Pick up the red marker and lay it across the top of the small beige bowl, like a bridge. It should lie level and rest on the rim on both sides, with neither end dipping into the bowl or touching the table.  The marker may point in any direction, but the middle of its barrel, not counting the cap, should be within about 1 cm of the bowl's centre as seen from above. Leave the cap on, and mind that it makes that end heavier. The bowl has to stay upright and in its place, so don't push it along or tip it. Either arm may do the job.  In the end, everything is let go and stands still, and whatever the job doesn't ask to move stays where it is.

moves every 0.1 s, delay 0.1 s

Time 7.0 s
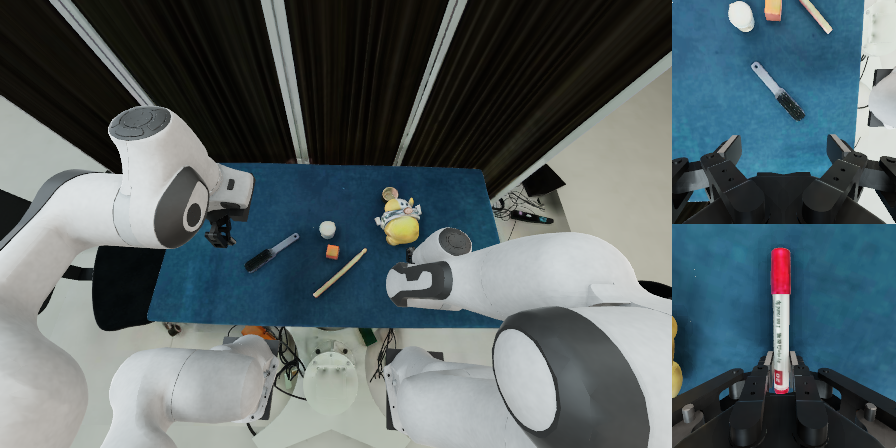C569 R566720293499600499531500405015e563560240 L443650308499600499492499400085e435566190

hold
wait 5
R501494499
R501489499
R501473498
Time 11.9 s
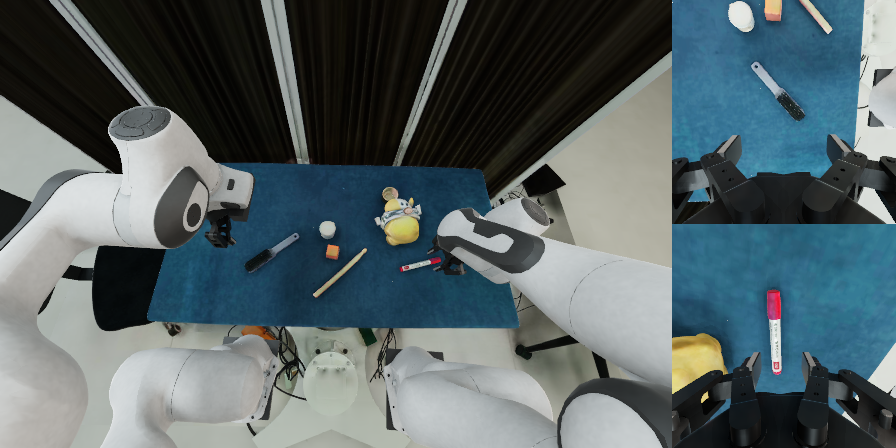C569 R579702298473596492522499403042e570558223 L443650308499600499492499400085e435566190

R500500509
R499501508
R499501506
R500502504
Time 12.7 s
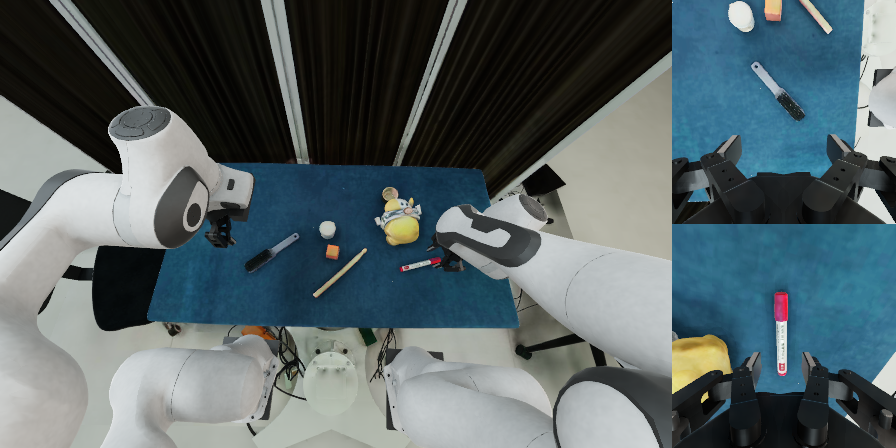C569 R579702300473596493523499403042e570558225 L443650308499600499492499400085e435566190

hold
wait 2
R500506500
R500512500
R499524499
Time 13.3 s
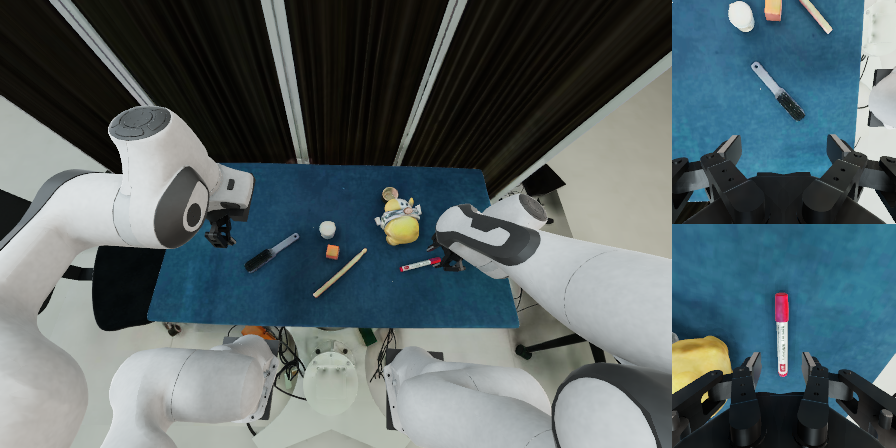C569 R579702301473596493522499402042e569558226 L443650308499600499492499400085e435566190

R498535497
R498541495
R497543494498498498500
R497536495498498498500
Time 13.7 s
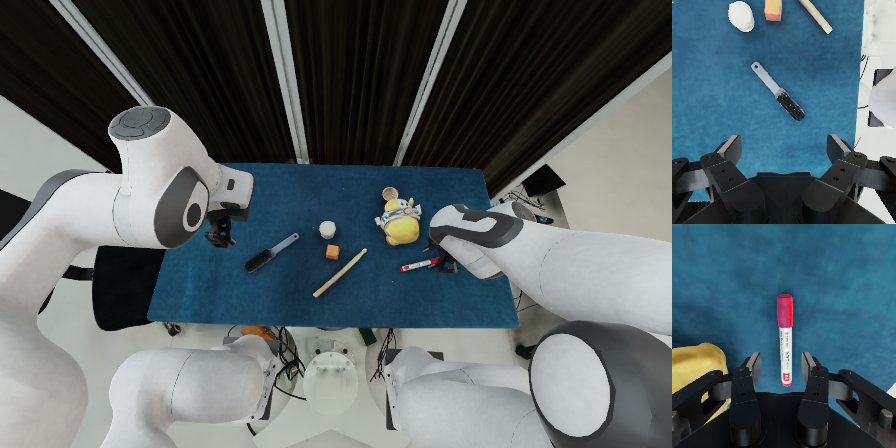C569 R578712300472596495521501402042e568560236 L443650308499600499492499400085e435566190

R497529497
R497518500
R498510502
R498504502
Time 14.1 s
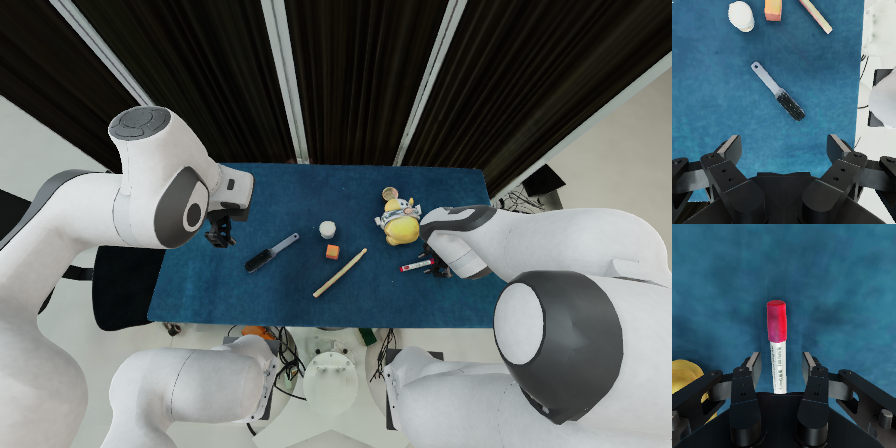C569 R577719299473596493522498402042e565562246 L443650308499600499492499400085e435566190

R498501502
R498500502
R498500501
R498500501
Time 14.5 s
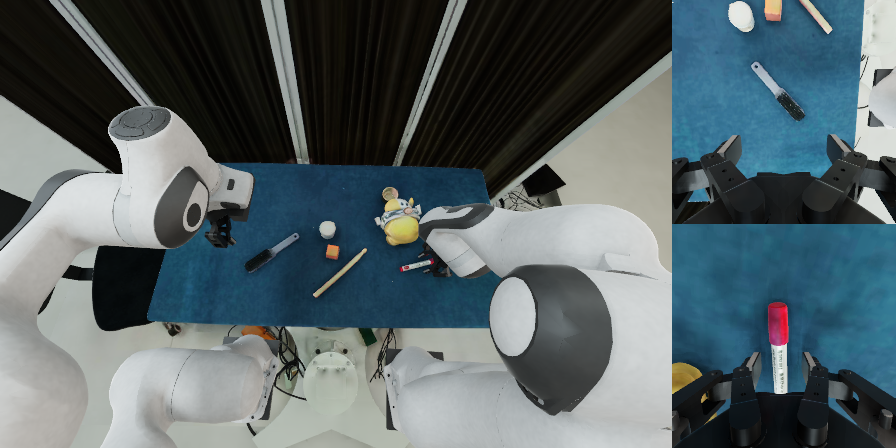C569 R577719299473596493522499402042e565563247 L443650308499600499492499400085e435566190

R498500501
hold
hold
R501500500500500500460
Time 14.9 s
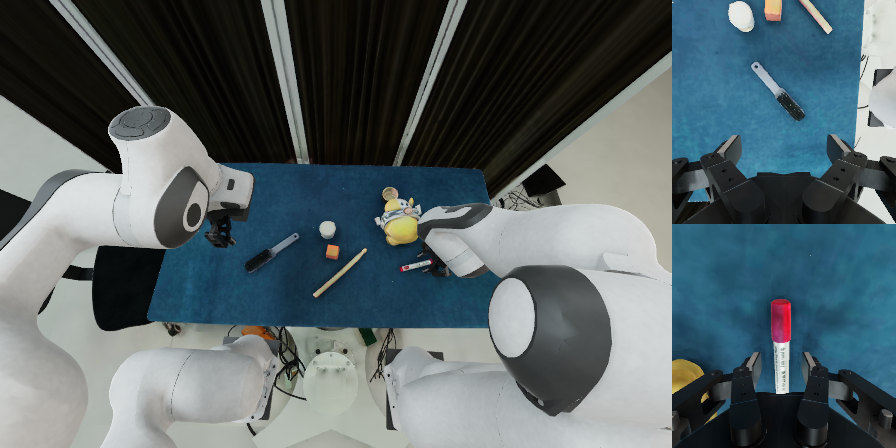C569 R576719300473596493523499403042e565563247 L443650308499600499492499400085e435566190

R501500499500500500460
R501500499500500500460
R501500499500500500474
R501500499500500500486
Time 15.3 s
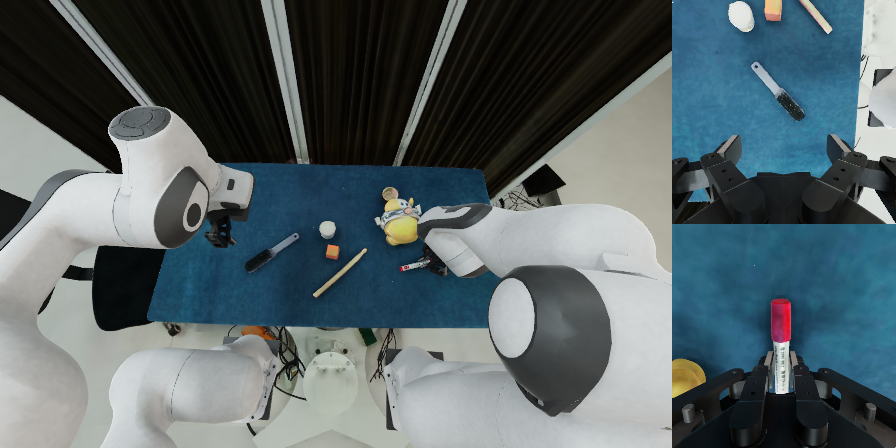C569 R576719300473596493523499403015e565563247 L443650308499600499492499400085e435566190

R501500499500500500486
R501500499500500500486
hold
hold
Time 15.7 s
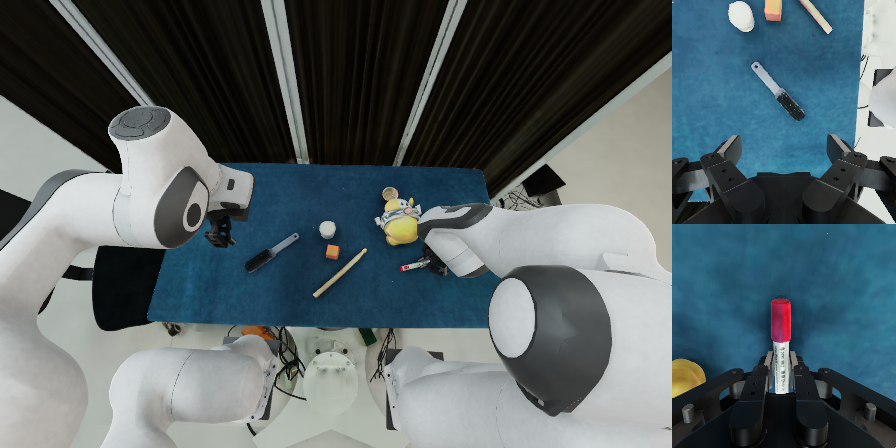C569 R577719300473596493523499403015e565562245 L443650308499600499492499400085e435566190

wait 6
R502495499
R502490499
R504475500
R505460500
R504437503
R500419506
R495410515502499502490
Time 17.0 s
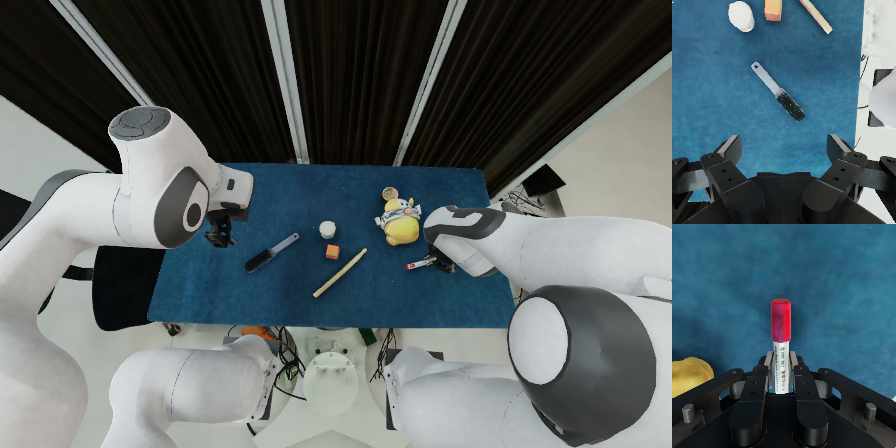C569 R580709301475596491525497403015e568560235 L443650308499600499492499400085e435566190

R491408522502497502490
R484421536501493500490
R479436547499490499490
R475458559497487497490
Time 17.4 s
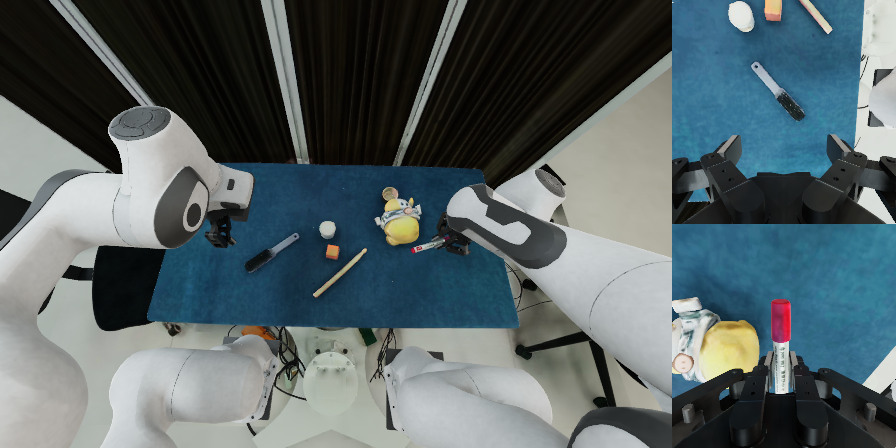C569 R577683312471596495531505405015e569558221 L443650308499600499492499400085e435566190

R472475567495485496490
R469492574494485496490
R468503578494485497490
R467512581494487498490
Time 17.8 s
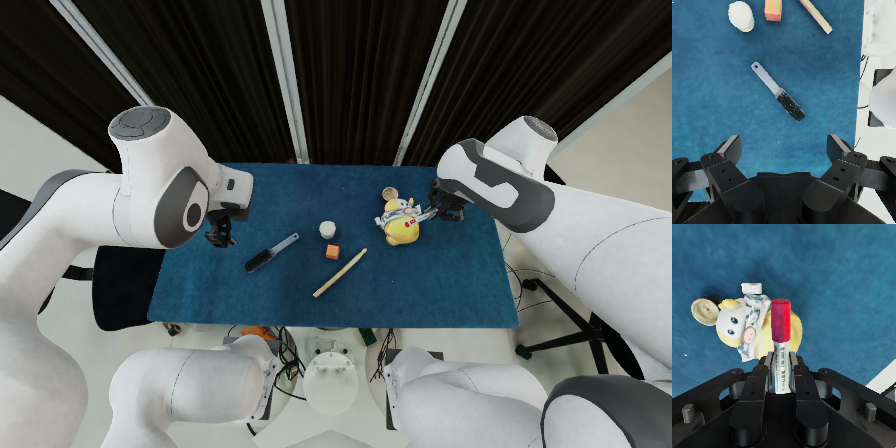C569 R568675332475596492545504411015e566559232 L443650308499600499492499400085e435566190

R468516581494489499490
R470524579495493499490
R470529577496496499490
R475544561497498499490
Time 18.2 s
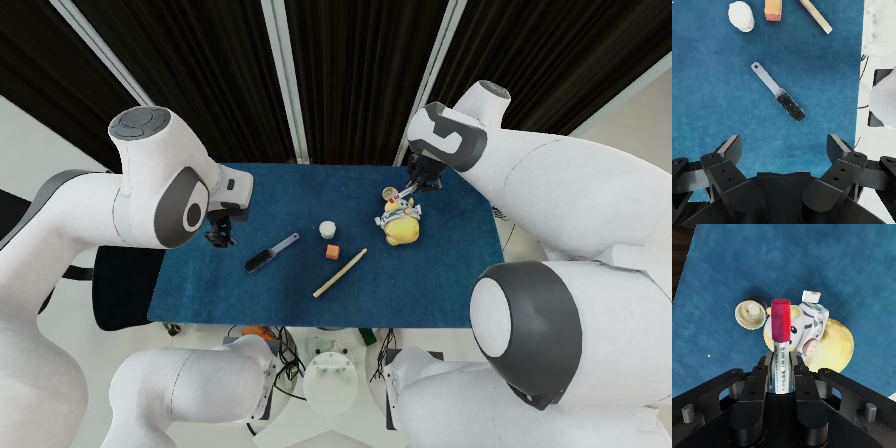C569 R559682355477596488553502415015e560567255 L443650308499600499492499400085e435566190

R479555547497498500490
R488557526
R495554512
R499537504
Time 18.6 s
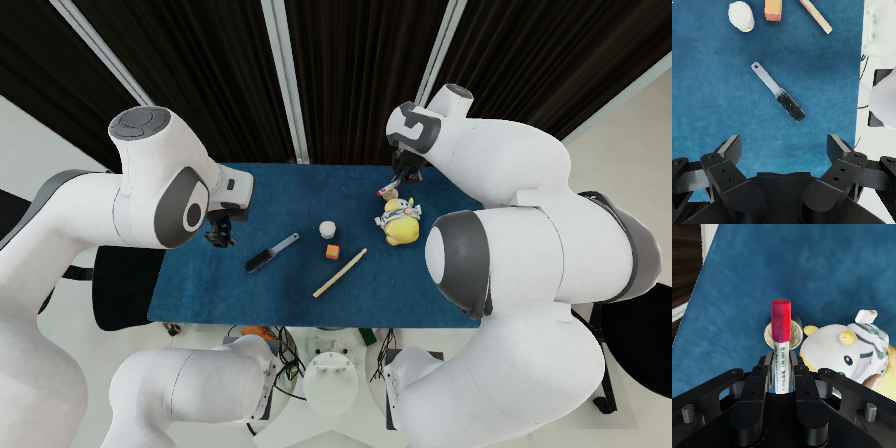C569 R554701365477596484554499416015e557577271 L443650308499600499492499400085e435566190

R500521501
R499504502
R497495503
R497491503
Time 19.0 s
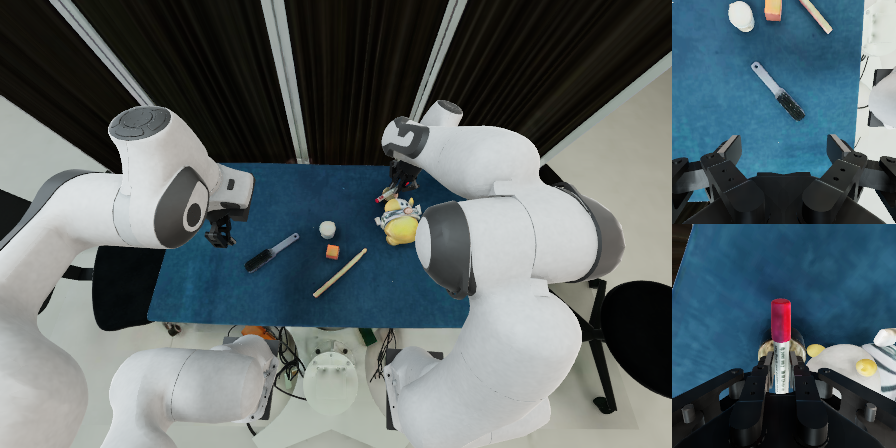C569 R555708364477596484554499416015e556581275 L443650308499600499492499400085e435566190

R496491503
R497492502
R498493500
R499496498
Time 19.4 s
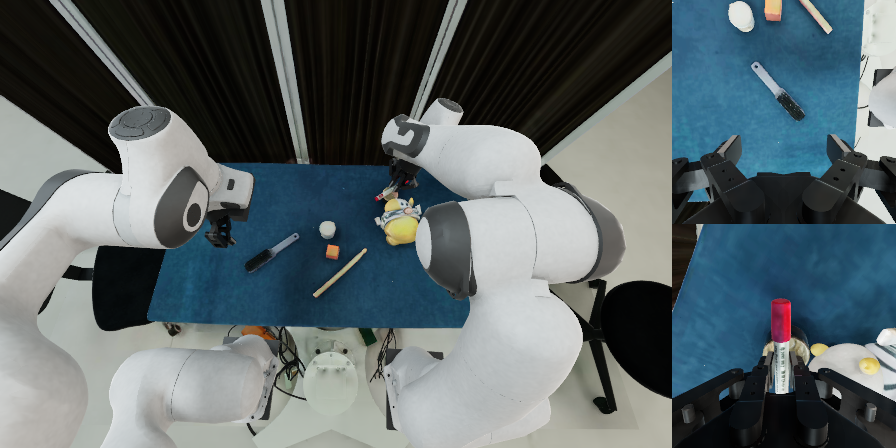C569 R554707366477596485555500416015e556581275 L443650308499600499492499400085e435566190

R499498497
R499500496
R499501496
R499501496
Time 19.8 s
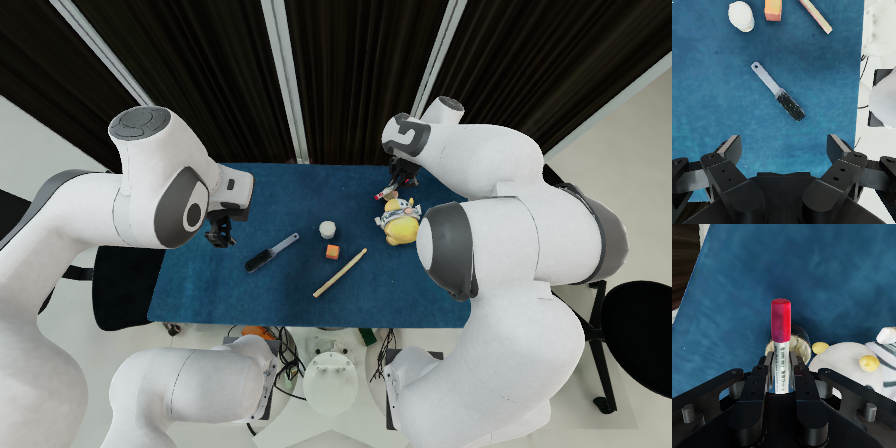C569 R554706366477596485555500416015e556580274 L443650308499600499492499400085e435566190

R499501496
R500500496
R500500497
hold
hold
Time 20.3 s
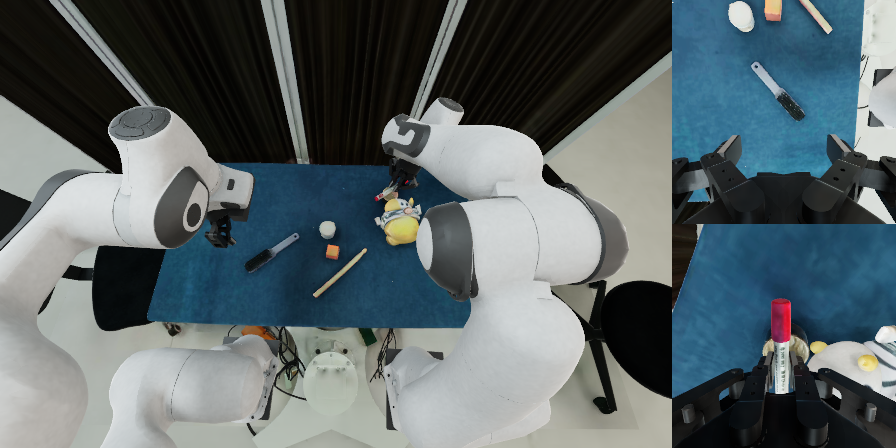C569 R554706365477596485555500416015e556580274 L443650308499600499492499400085e435566190

hold
hold
hold
hold
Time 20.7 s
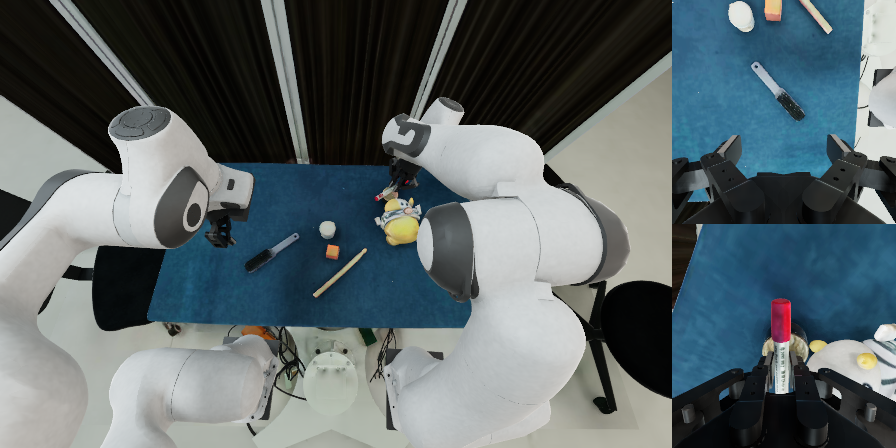C569 R554706365477596485554500416015e556580274 L443650308499600499492499400085e435566190

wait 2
R502503500
R505505500
R506509500
R507512501
R507512502
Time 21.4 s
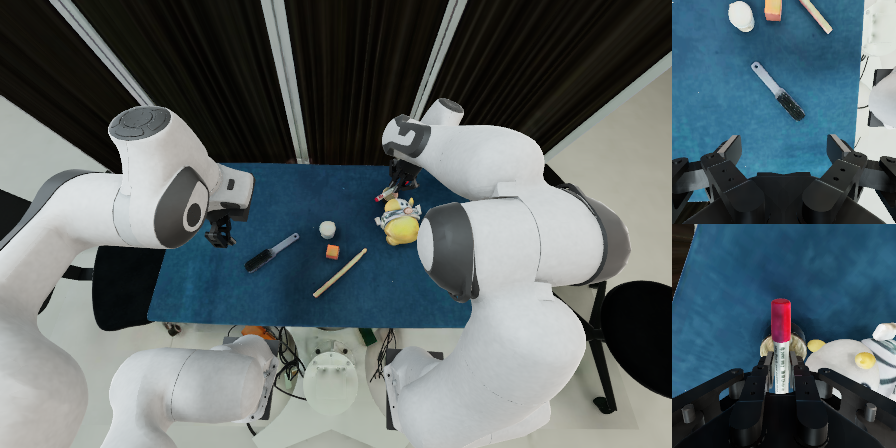C569 R554707364477596484554499416015e556580274 L443650308499600499492499400085e435566190

R506512504
R506510506
R505509507
R505509507
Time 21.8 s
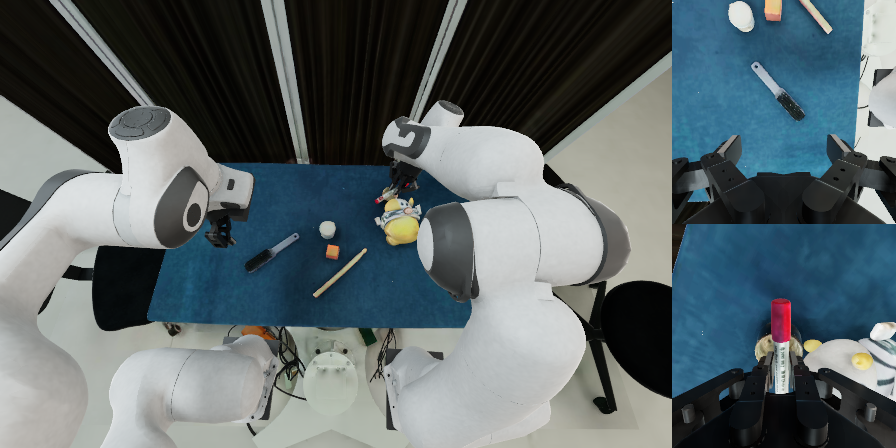C569 R555707363477596483554498416015e556580274 L443650308499600499492499400085e435566190

R505509508
R505509508
R505508507
R503506506
R501503505
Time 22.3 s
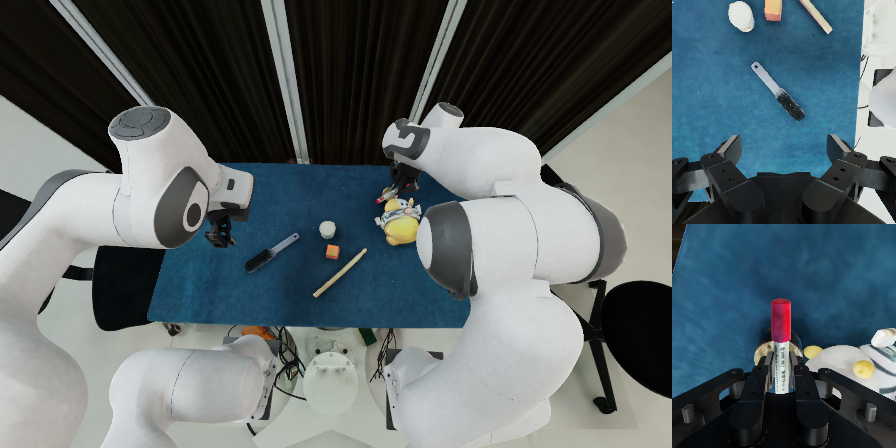C569 R556710364478596484553498415015e556581275 L443650308499600499492499400085e435566190

R499500505501499500518
R499499504500499500518
R499499503500499500518
R499499501500499500510
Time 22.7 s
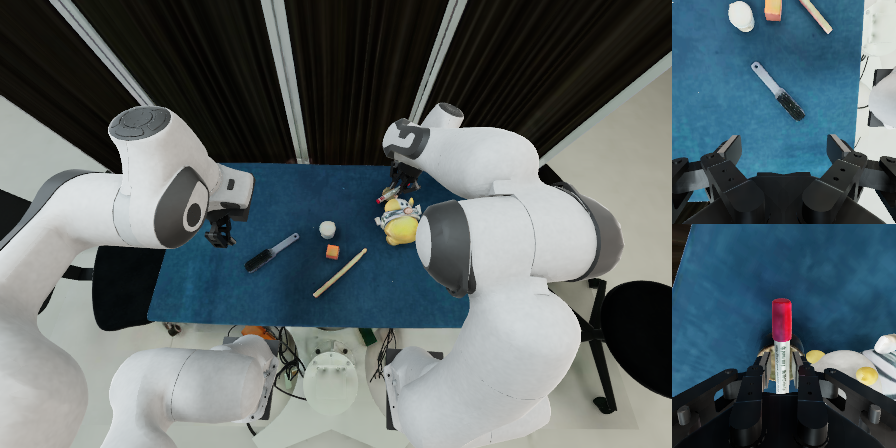C569 R556710365478596485554499416033e556582276 L443650308499600499492499400085e435566190

hold
R500500498
R500499498
R500499498
R500499498
R500499498
R500499498
R502493499
R504486500
R507470502
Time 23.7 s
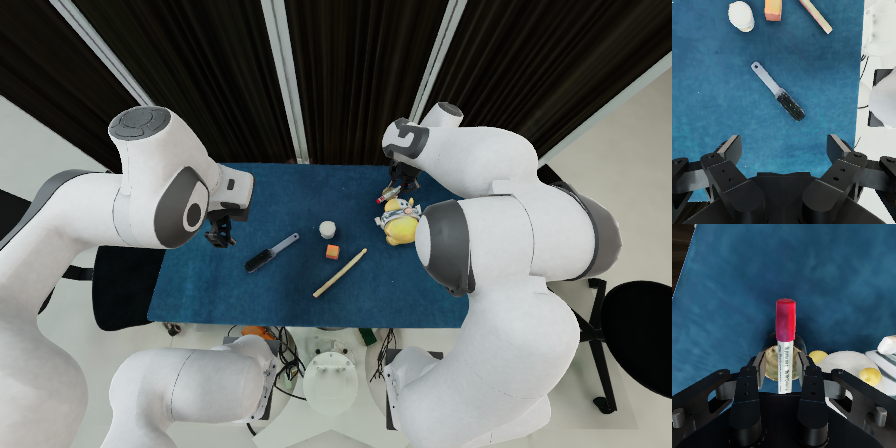C569 R556709365477596485554500416033e557581275 L443650308499600499492499400085e435566190

R510456504
R513444505
R516439504
R515448502
